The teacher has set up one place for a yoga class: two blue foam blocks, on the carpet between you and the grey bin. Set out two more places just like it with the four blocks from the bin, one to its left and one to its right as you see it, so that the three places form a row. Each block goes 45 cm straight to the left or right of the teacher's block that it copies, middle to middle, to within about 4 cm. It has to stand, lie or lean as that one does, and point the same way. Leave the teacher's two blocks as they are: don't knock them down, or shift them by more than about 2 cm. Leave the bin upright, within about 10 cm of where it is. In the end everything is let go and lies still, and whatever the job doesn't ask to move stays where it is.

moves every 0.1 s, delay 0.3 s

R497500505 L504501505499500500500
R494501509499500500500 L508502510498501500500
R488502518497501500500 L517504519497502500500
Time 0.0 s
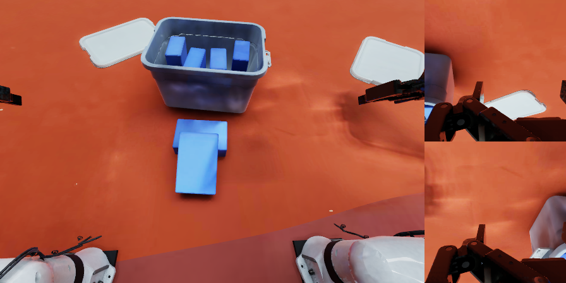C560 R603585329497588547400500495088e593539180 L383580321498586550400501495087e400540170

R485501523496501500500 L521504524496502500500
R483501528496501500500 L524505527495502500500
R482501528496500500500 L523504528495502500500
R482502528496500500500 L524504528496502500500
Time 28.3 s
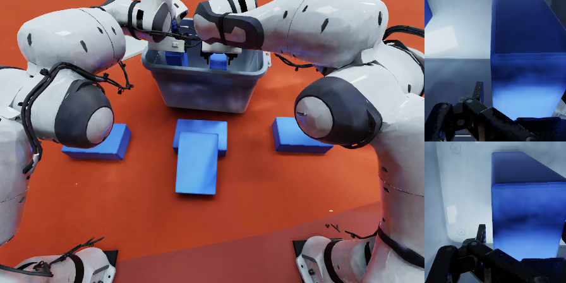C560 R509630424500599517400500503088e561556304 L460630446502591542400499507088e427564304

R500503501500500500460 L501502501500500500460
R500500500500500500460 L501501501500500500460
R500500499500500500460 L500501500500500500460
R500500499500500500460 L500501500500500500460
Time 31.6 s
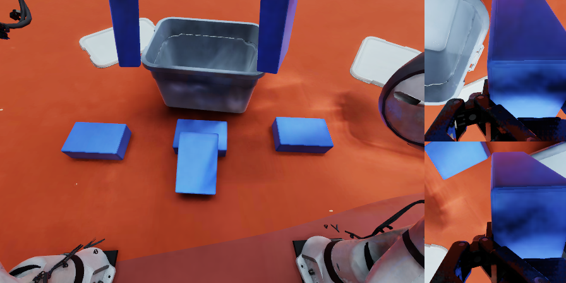C560 R548557393526596506414520546071e571530285 L436559402462588529410473465071e422525271

R521517480493509497490 L479518477495491505490
R519521482493509497490 L481520477495491504490
R517521481493509497490 L483520478495491504490
R516521482493509497490 L483521479495491504490
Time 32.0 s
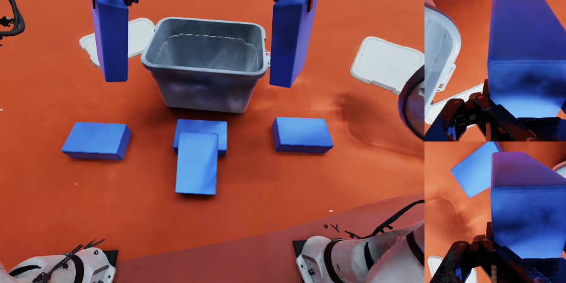C560 R557562384531595492422530555071e574527283 L427566393452586517419463455071e422524269

R516523483493509497490 L483521479495491504490
R517523484493509497490 L484522478495492503490
R516523483493509497490 L484522478494492503490
R515523483494508497490 L484522478494491503490
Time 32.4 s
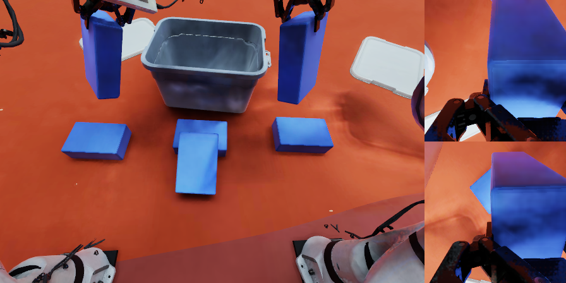C560 R564571376533592478431540561071e575526282 L419576384445584503428455448071e421523268

R515523484494508497490 L484522479495491504490
R515524484494508497490 L486523480495491503490
R515524485494509498490 L485523479495492503490
R514524484494509497490 L485523479494491503490
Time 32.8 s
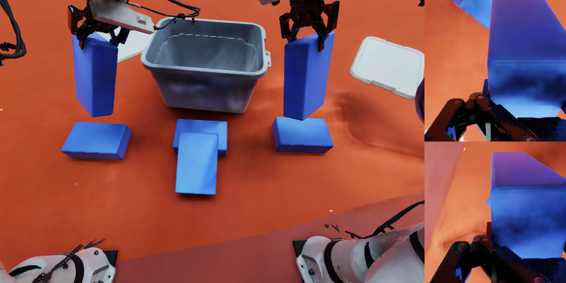C560 R571582370534587465441549564071e577526282 L413586375442581489437447443071e420523268

R514524485494508497490 L485523479495491504490
R514525485494508497490 L486523479494491504490
R514525485494508497490 L487523480495492503490
R514525486494508497490 L486523479495491503490
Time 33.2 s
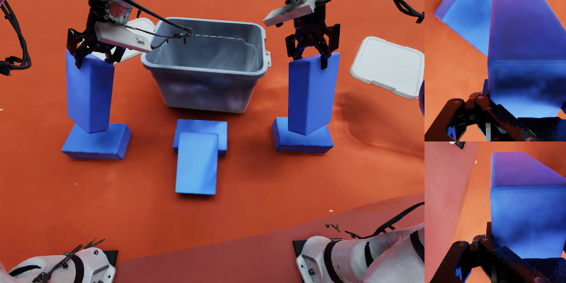C560 R577592363532582453452557566071e578526282 L406596367440576476447440440071e420524269

R513524485494508497490 L486523479495492503490
R513525485494508497490 L486523479494492503490
R514525485494508497490 L487523479494491503490
R513525486494508497490 L486522479495491504490
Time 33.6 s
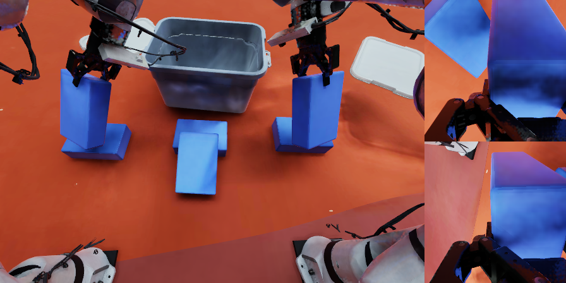C560 R583602357530576442462565566071e579527284 L400606358440571463458433439071e421525271

R512526486495509497490 L486523479495491504490
R511526486495509496490 L487522479495492503490
R511526485494508496490 L487523479495491503490
R510526486494507496490 L487522479495491503490
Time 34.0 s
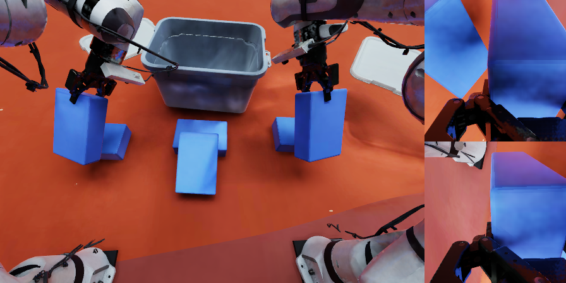C560 R589613351526569432473573563071e580529287 L394616350441564450470426440071e421527275

R510527488494508496490 L488523479494492503490
R510526488495508496490 L487522479495492504490
R508525489495507496490 L488521480495492504490
R504516493497504497490 L493513487497495502490
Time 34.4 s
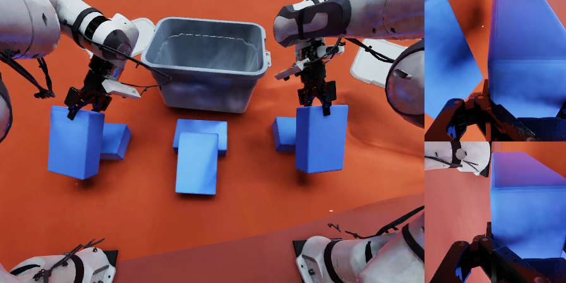C560 R593624344521561424485579559071e580532291 L388626341445557439481420442071e422530278

R502512495497504497490 L495510491498496501490
R502510496497504498490 L496508491498496501490
R503512495497504498490 L494510488497496501490
R502508497498502499490 L495507494498497501490
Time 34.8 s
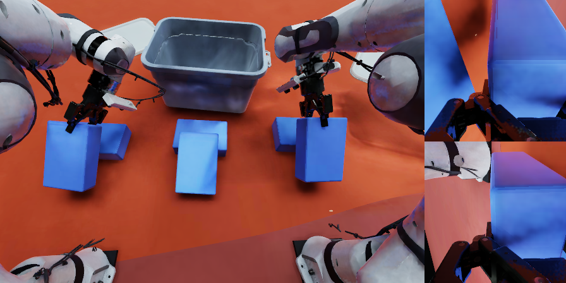C560 R596633341517556419494583556071e580536296 L384634334449551431490417446071e422534283

R501504498499502499490 L498504496
R501503497498502499490 L498502495499498501490
R502506497498502499490 L497504493498497501490
R501506498498501499490 L497505495498497501490
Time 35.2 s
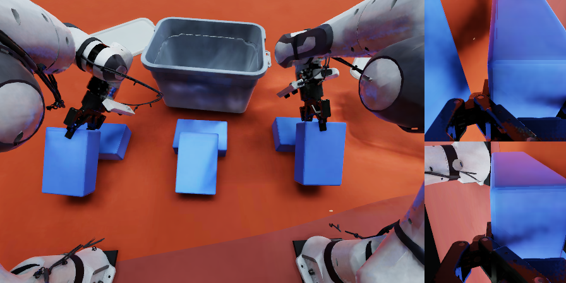C560 R597638339515553416498585553071e580539298 L382638331451549428493415448071e422535285

R500503499 L499502497
R500502499499501499490 L500501497
R501503498499502498490 L499501496499498500490
R501504498 L499502495
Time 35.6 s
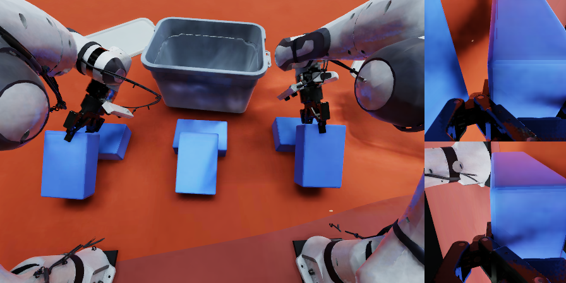C560 R598640338514551415500586551071e580540299 L380640329452547425496414449071e422536286

R501502499 L499501497
hold
L501499500
hold
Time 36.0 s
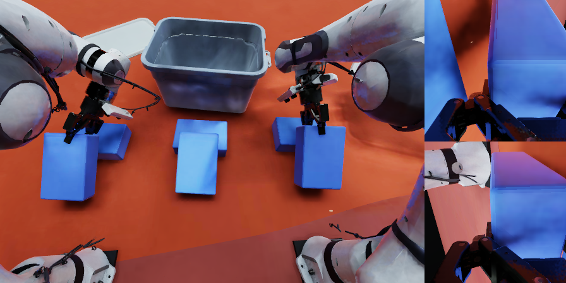C560 R598641337513550414503586551071e580541300 L380641328454546424497414449071e422537286

hold
hold
hold
hold
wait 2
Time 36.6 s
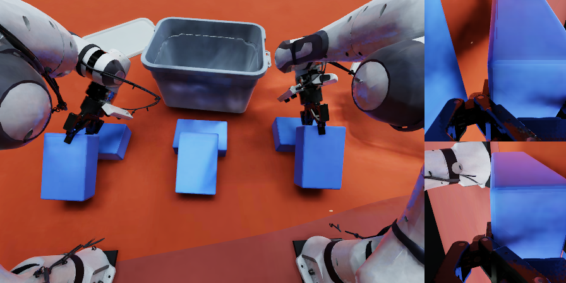C560 R598641337513550414503586550071e580541300 L380641328454546424497414449071e422537286

hold
R500505500 L500505500
R500510500 L500509500
R500511500 L500510500
R500510500 L500510501
R500508500 L500508501
R500509500 L500509501
R500510499 L500509501
R500508500 L501508501
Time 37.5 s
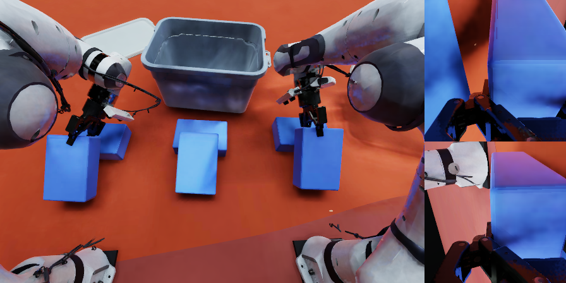C560 R598645337513550414503586550071e580542301 L380644328454546424497414450071e423538288

R500507500 L500507501
R500505500 L500505501
R500503500 L500503501
hold
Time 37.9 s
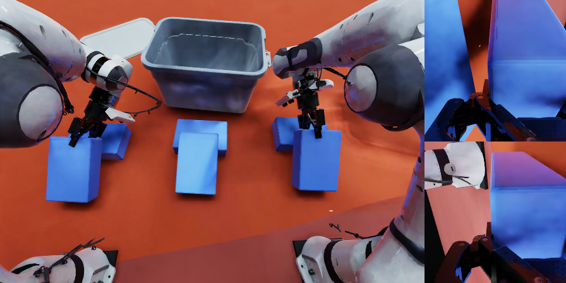C560 R598647337513550414503586550071e579543302 L380647328454546424497414450071e423540289

hold
hold
R500501500500500501517 L500501500500500501516
R500501500500500501517 L500501500500500501516
R500501501500500500517 L500500500500500500517
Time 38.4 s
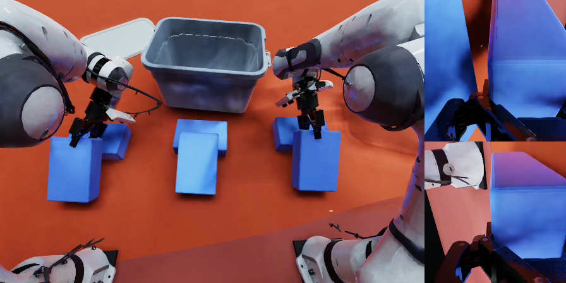C560 R598648337513550414503586550071e579544302 L380648328454546424497414450071e423540289

R500500501500500500511 L500500501500500500511
L499500500
hold
hold
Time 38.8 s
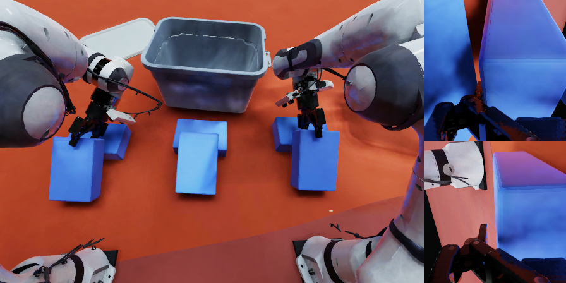C560 R599648337513550414503586550085e580544303 L380648328454546424498414450085e423540289

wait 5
R500503503503500500500 L500503504503500500500
R500506507506500499500 L501506507506500500500
R501506510508500499500 L501505510508500499500
R500502509508500500500 L501501510508500499500
R500497510507500500500 L501496511508500499500
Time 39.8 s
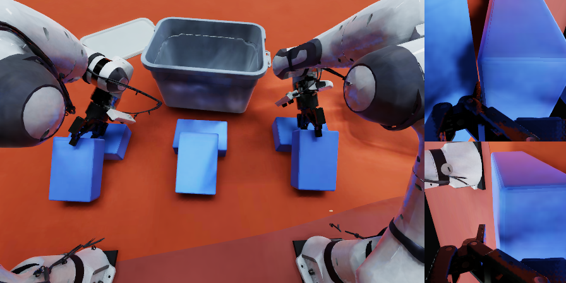C560 R599649338513552415503585552088e580544302 L380649329453547425498415448088e423540289

R500493510507501499500 L501493511507500500500
R500488513506501499500 L503488514505500500500
R500485517505500500500 L504484517504500500500
R499478517503500500500 L505477518
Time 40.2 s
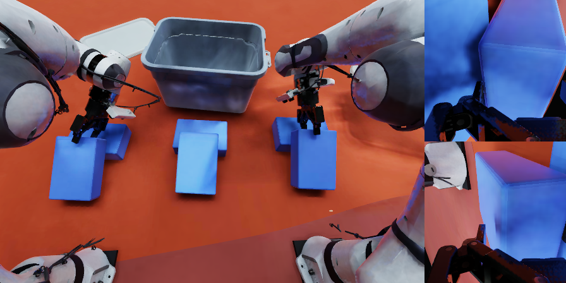C560 R599649343513560421503579561088e580541300 L380649334454556431497421439088e422538287

R499474516502500500500 L505472515502500500500
R500474512 L503473511
R501477508502500500500 L502476508502500499500
R501488503 L501488503
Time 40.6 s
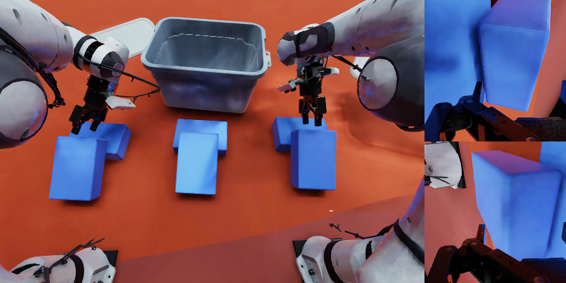C560 R599644349513565425503576565088e581539299 L381644339454559434497424435088e421536286

R500497500 L501496501
R500502498
hold
hold
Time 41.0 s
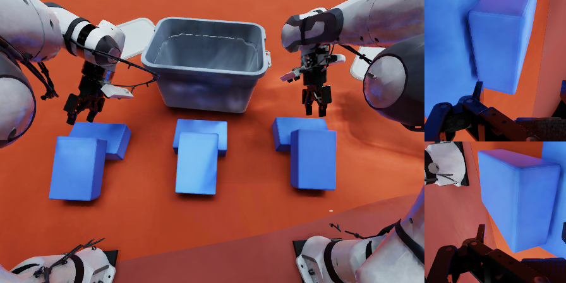C560 R599635353513566426503574567088e582538298 L382634343454561435496426433088e420534284

hold
hold
hold
hold
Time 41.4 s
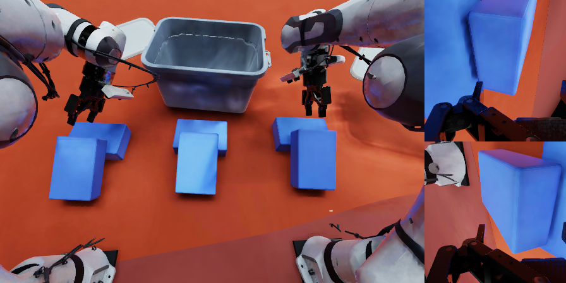C560 R599635352513566426504574567088e582538298 L382635343454561435496426433088e421534284

hold
hold
hold
hold
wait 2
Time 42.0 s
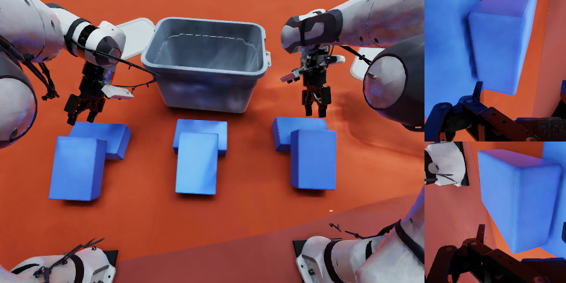C560 R599635352513566426504574567088e581538298 L382635343454561435496426433088e421534284

hold
hold
hold
hold
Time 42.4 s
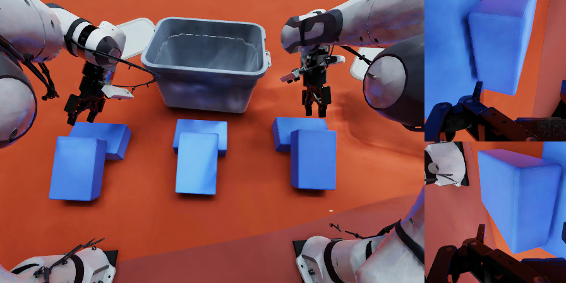C560 R599635352513566426504574567088e581538298 L382635343454561435496426433088e421534284

hold
hold
hold
hold
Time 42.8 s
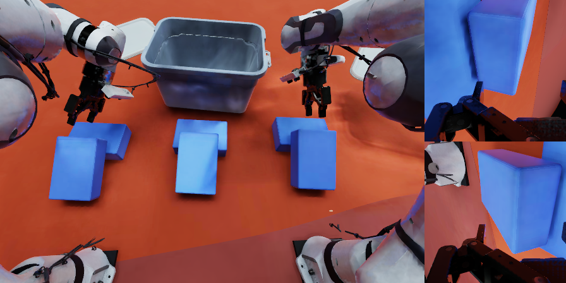C560 R599635352513566426504574567088e581538298 L382635343454561435496426433088e421534284

done
